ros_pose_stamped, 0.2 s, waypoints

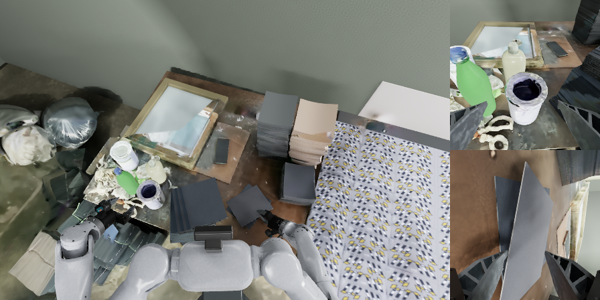R 255 -207 38, 59 60 -54, 37 39 84, 44. L 257 389 256, 75 -34 -57, -41 -91 1, 83. Camera -89 -35 1285, 50 -1 -87, -3 -100 -1
right_pose: {position: {x: 0.2550, y: -0.2072, z: 0.0383}, orientation: {x: 0.328, y: 0.814, z: 0.444, w: 0.181}}
right_gripper: {position: 0.0443}
left_pose: {position: {x: 0.2574, y: 0.3885, z: 0.2556}, orientation: {x: 0.867, y: -0.181, z: 0.452, w: 0.103}}
left_gripper: {position: 0.0826}

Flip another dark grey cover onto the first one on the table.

right_pose: {position: {x: 0.2397, y: -0.2153, z: 0.0406}, orientation: {x: 0.327, y: 0.814, z: 0.444, w: 0.181}}
right_gripper: {position: 0.0448}
